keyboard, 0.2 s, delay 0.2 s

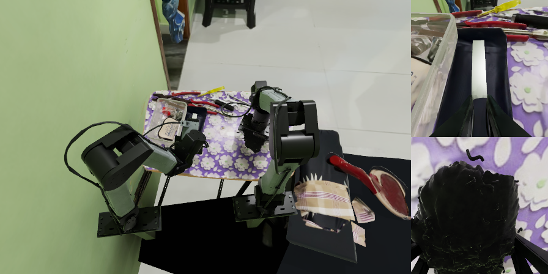R 174 853 468, 0 100 -1, 90 -1 -43, 83. L -73 849 477, 7 55 83, 99 3 -11, 17. Camera 875, -2 88 48, 100 2 0

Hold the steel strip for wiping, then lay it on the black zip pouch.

R> z15 L> f1 z14
